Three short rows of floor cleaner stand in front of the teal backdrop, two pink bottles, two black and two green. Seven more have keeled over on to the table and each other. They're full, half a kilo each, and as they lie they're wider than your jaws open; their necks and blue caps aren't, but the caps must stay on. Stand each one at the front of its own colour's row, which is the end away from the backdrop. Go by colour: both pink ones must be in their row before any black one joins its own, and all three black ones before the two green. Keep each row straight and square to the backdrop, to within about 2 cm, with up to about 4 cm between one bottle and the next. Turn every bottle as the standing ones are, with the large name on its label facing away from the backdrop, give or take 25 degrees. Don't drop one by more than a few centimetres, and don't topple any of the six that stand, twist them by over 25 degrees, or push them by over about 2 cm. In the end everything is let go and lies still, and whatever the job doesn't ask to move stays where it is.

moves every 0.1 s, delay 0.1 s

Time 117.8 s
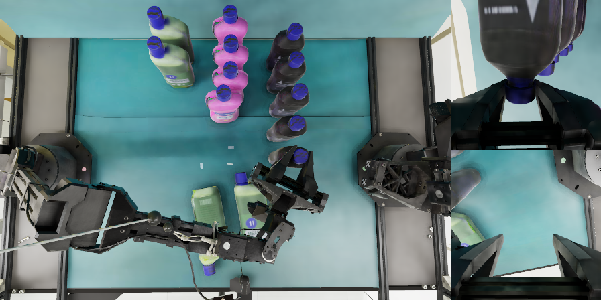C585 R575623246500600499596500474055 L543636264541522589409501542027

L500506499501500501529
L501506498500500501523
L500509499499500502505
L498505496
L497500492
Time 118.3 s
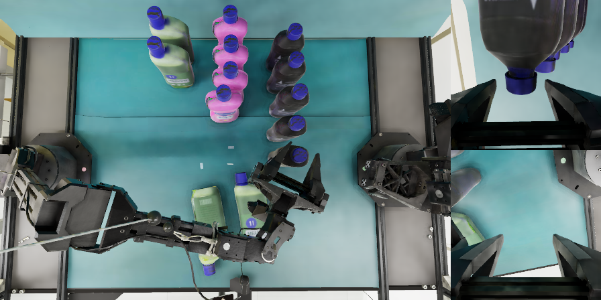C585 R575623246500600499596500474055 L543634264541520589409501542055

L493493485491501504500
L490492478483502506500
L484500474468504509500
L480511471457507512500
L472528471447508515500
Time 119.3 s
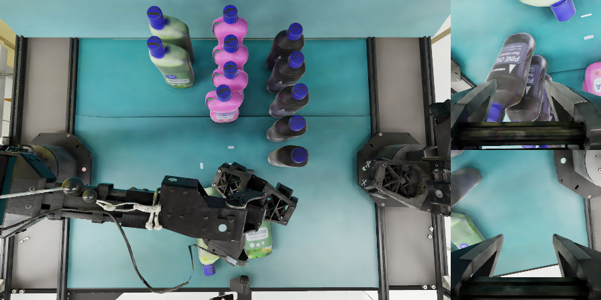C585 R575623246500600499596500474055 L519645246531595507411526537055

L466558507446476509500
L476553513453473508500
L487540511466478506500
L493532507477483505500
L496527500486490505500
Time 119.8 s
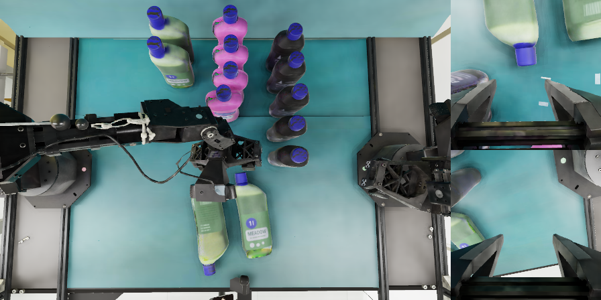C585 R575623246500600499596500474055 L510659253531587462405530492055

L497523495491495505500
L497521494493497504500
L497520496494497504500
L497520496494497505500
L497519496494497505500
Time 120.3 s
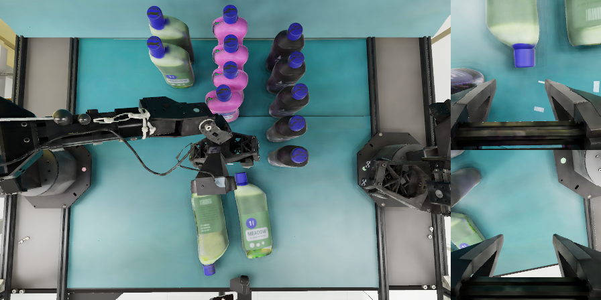C585 R575623246500600499596500474055 L510661252531586459405529489055

L498515498496498504500
L499508499498499502500
L499505500
L499502499
hold
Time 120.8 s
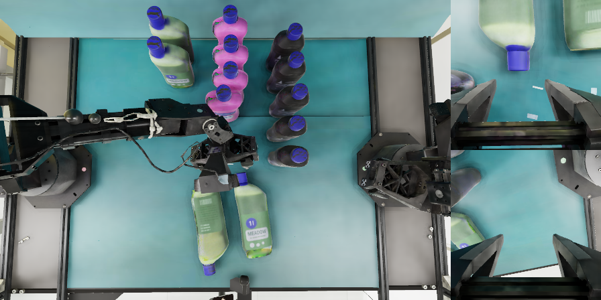C585 R575623246500600499596500474055 L509664252529585457404526486055

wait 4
L502504498
L503508497
L508517492
L512525487500502500500
L514528483
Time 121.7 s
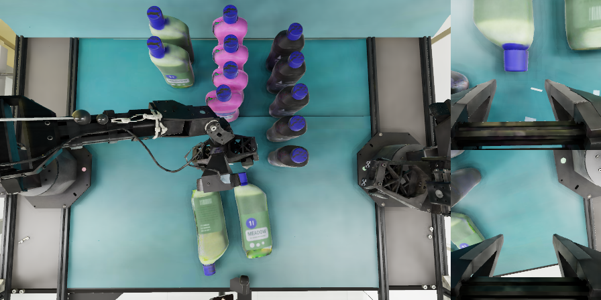C585 R575623246500600499596500474055 L510671251528586457404524486055

L515528482
L513520486
L510513490
L506507493
L502508495
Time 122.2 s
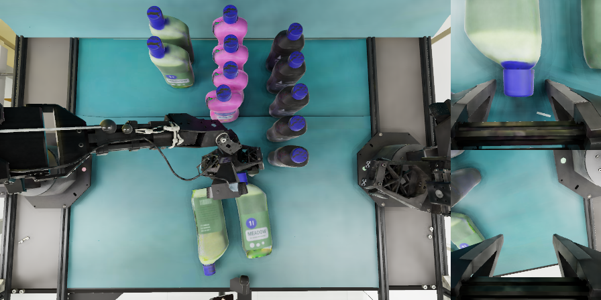C585 R575623246500600499596500474055 L515678247529585455404525485055

L500508494502503501460
L499508494502503501460
L499507496502502501460
L500505497501501500475
L500504497501501500475
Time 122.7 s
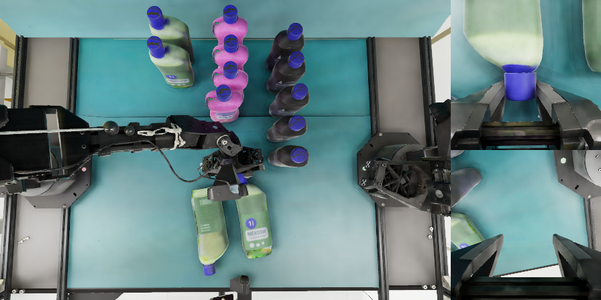C585 R575623246500600499596500474055 L515679246529585456404525487026

L500504497501501500475
L501500497504502501490
L503493497507503501490
L508475496516506501490
L514458495524509501490
L524435492534515498490
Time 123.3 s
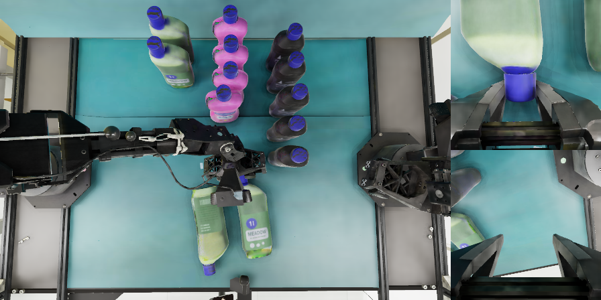C585 R575623246500600499596500474055 L516677246522592469402521493026

L530417488540520495490
L533411482546523492490
L533411479549524490490
L526422477551520488490
L518430478553516486490
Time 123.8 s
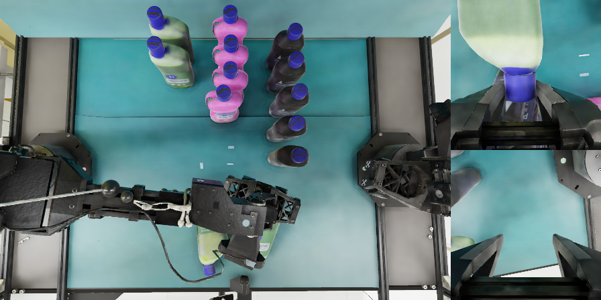C585 R575623246500600499596500474055 L527647237527593525409515539026

L505434486550510485490
L494435496546505484490
L480436514535501487490
L469433526526499488490
L457435540516496490490
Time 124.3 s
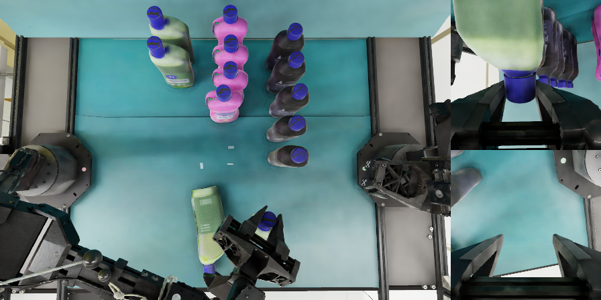C585 R575623246500600499596500474055 L523630234542559569416496554026

L451437546510494490490
L444450548505494492490
L441464551503493493490
L440478553502492494490
L440487555501492494490
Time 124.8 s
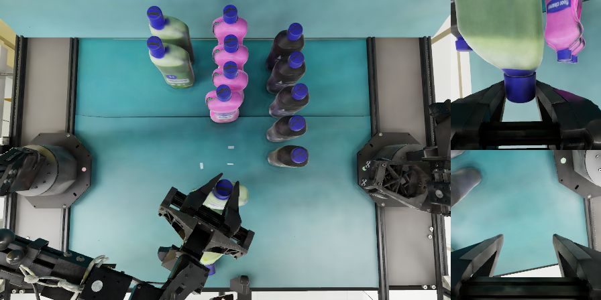C585 R575623246500600499596500474055 L498619252537552577411496546026

L445493557502493495490
L448497559502493495490
L455498563502493495490
L459499566502493496490
L467497560503494496490
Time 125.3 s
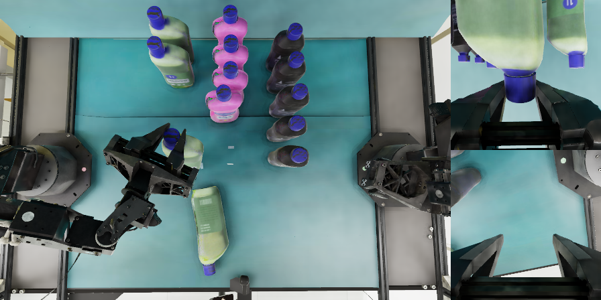C585 R575623246500600499596500474055 L476623277530552580407497536026

L473497554503495497490
L483495538503498497490
L489493526503499497490
L496492513503500498490
L500491506503501498490
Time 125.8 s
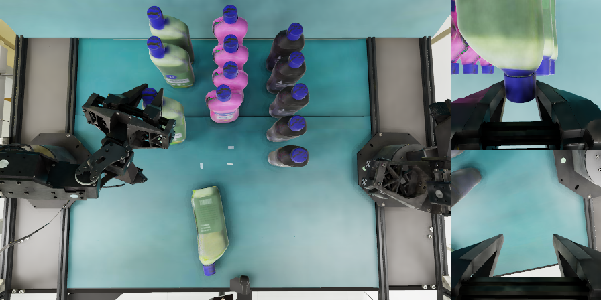C585 R575623246500600499596500474055 L467625292526552581405499531026

L501490504503501498490
L501490505503501498490
L502489505504501498490
L502489505504500498490
L501492504502500498490
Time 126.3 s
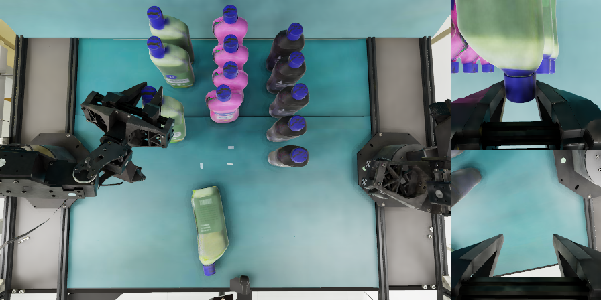C585 R575623246500600499596500474055 L467624293527551582405498532026

L500495502
L501496501
L501497500
L502498500
L501498500
L501500503503500499490
L501501506505501498490
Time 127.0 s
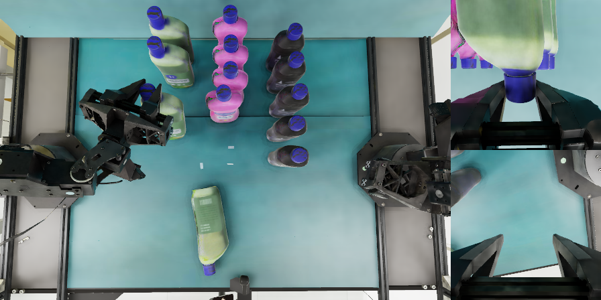C585 R575623246500600499596500474055 L467622293528549583405499532026

L500507513510503497490
L498514518515504497490
L497518522517504498490
L498520520517504499490
L498521514512503501490
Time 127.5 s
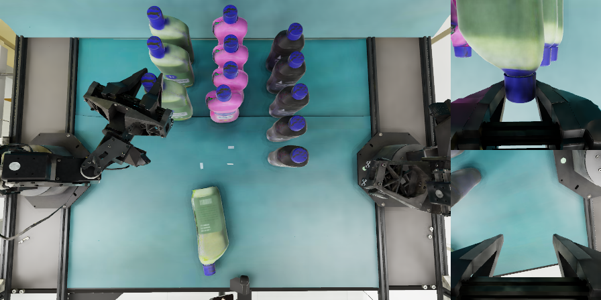C585 R575623246500600499596500474055 L467625301535529589407501536026

L498521508508503502490
L498519502504502502490
L498516500502501503490
L497512500
L496512500499499503490
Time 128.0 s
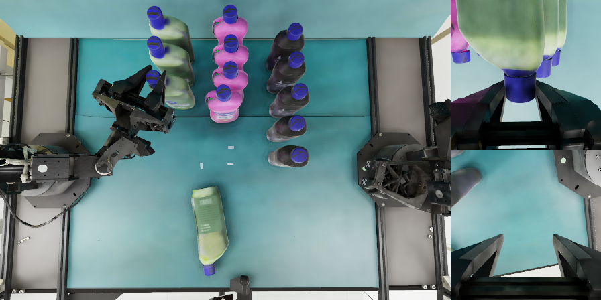C585 R575623246500600499596500474055 L468628303538521590408499539026

L495512500499499503490
L494512500499499503490
L496507500499499502530
L498501498499499501530
L497501499499499500524
L498502498499500501506
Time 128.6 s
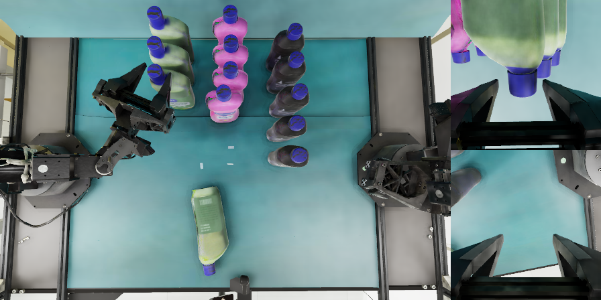C585 R575623246500600499596500474055 L468628303537522590408500538054

L498497494
L497491490499500500500
L503480476494499492500
L509472465490499485500
L522470450481499473500
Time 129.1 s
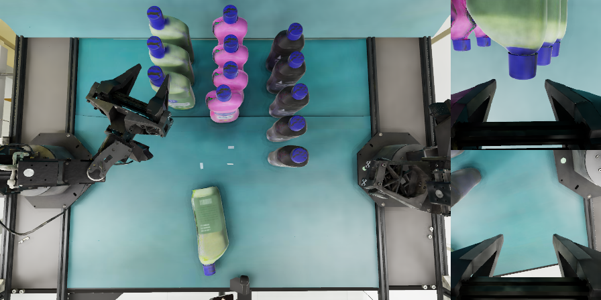C585 R575623246500600499596500474055 L469621297539522590408510537055

L530472442474497464500
L536479436466494458500
L539486433462492456500
L539493431459488458500
L537498430457485460500
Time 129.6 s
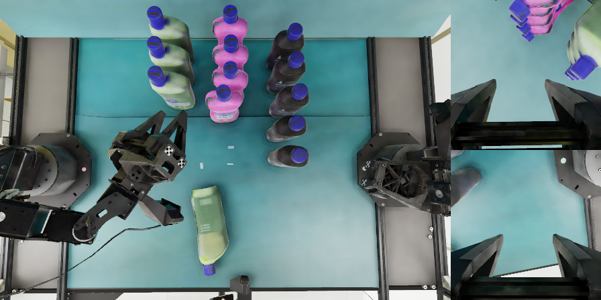C585 R575623246500600499596500474055 L485610271548536580436577505055

L533505428455481463500
L530511427454479466500
L527517427454475469500
L524521427453472471500
L519527427454468475500
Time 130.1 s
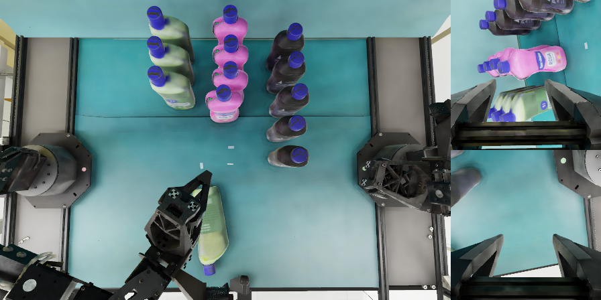C585 R575623246500600499596500474055 L498613241548559565498575433055

L515532427455466478500
L509538428457462482500
L505542429458459486500
L499548433462455490500
L495551435464453493500
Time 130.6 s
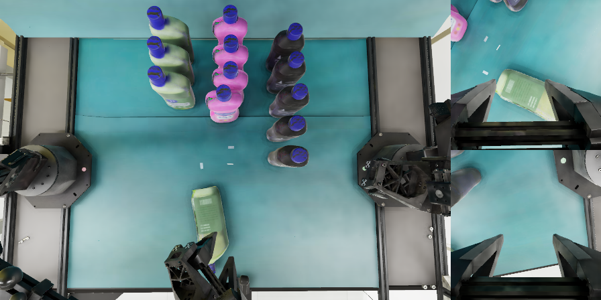C585 R575623246500600499596500474055 L502631213534583545566513426055

L488555439469450497500
L483558442473448501500
L478555450479452504500
L477551457484456506500
L481535469489469505500
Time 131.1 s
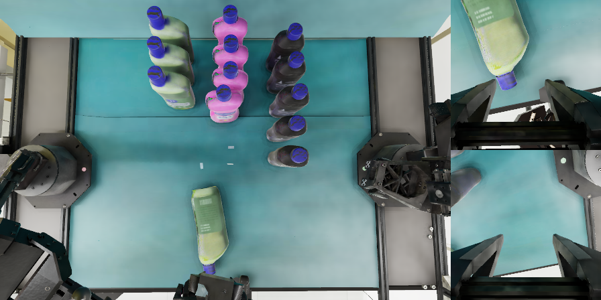C585 R575623246500600499596500474055 L495657191506596528600494498055

L485523477492480505500
L491509486495490503500
L494501491497497502500
L496498493
L497497493
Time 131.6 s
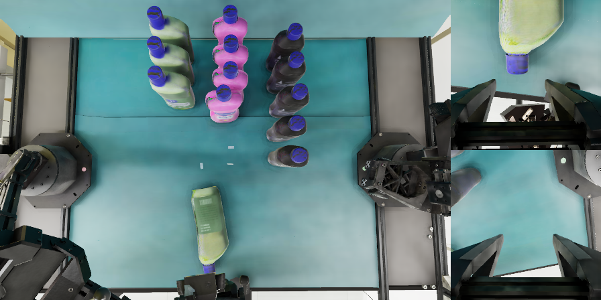C585 R575623246500600499596500474055 L492664187498597524599498516055

L497496494
L496496493
L497497496
L498496497
L499497498
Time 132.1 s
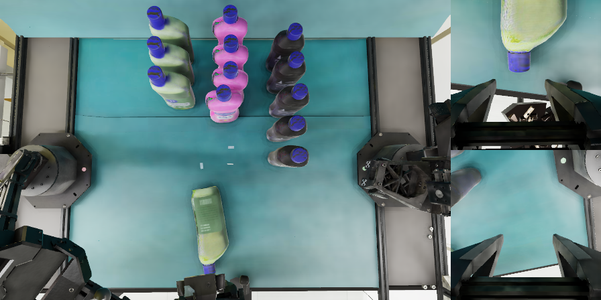C585 R575623246500600499596500474055 L492664186497597523599499516055

L500496499
L500496500
L500497500
L500497500
L500497500
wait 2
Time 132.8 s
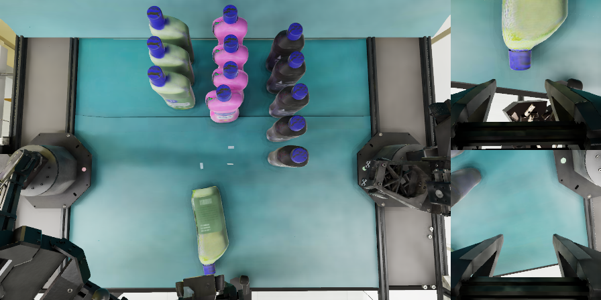C585 R575623246500600499596500474055 L492663185497597522599499516055

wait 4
L500505502
L499509503
L498521508
L497530510
L498535512
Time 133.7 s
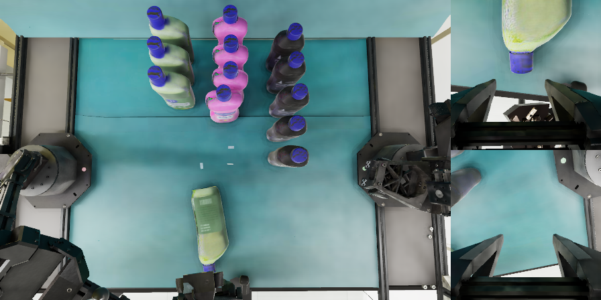C585 R575623246500600499596500474055 L491669186498598522599499514055

L499536515
L500530514
L500523512502497500500
L500514508
L499511506
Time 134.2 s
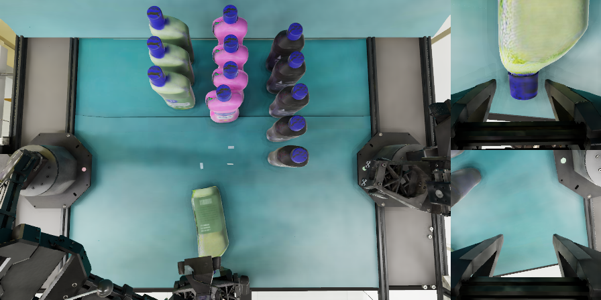C585 R575623246500600499596500474055 L490678189499598522599498515055

L499509505501499501460
L499509505501499501460
L499508505501499502460
L499507505501499502473
L499507504501499502473
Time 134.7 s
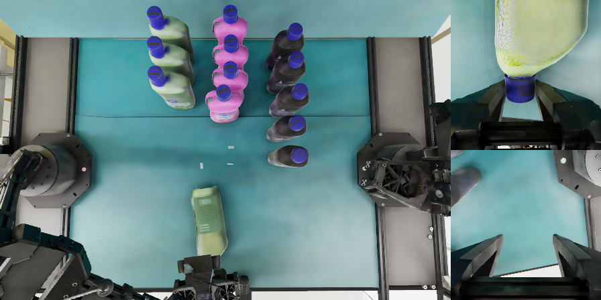C585 R575623246500600499596500474055 L490678189499598522599497515028

L500507505501499501473
L500500505
L499494507
L499477512502498502490
L499459516
L501437522
L503419524499500497490
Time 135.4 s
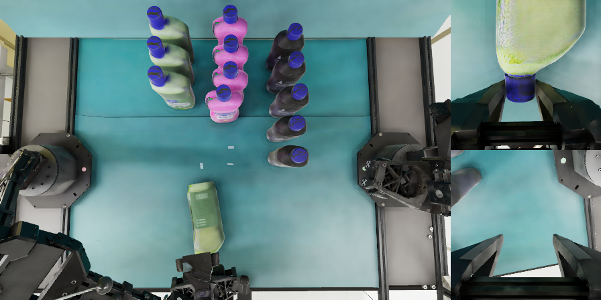C585 R575623246500600499596500474055 L488671194494597525599502517028

L501417533498500496490
L499420540496499496490
L497429550488499495490
L494439557481500495490
L492448561472499494490
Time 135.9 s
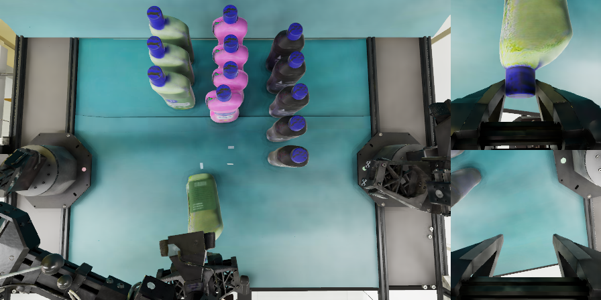C585 R575623246500600499596500474055 L486643212496599514599502516028

L491454564466498493490
L487460563467499492490
L483464561470500493490
L478469558476502494490
L475473558482505495490
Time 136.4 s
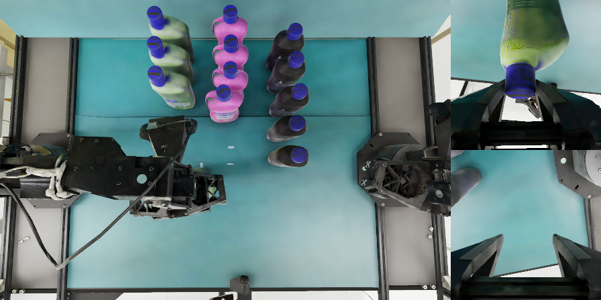C585 R575623246500600499596500474055 L479628242502595469599503514028

L473481560487507496490
L473487562490508497490
L476491556493507497490
L479493548495506498490
L488495531497505498490
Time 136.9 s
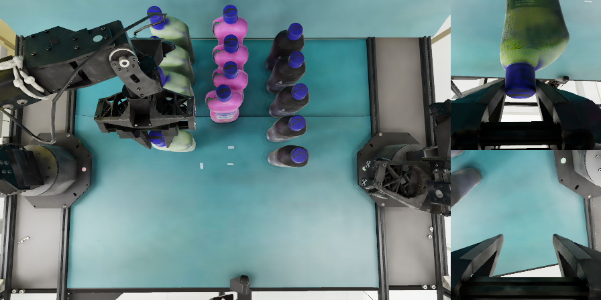C585 R575623246500600499596500474055 L466625269499590457600502503028

L495495520498504498490
L502496509499503498490
L505496503499502497490
L506495501500501497490
L506495501
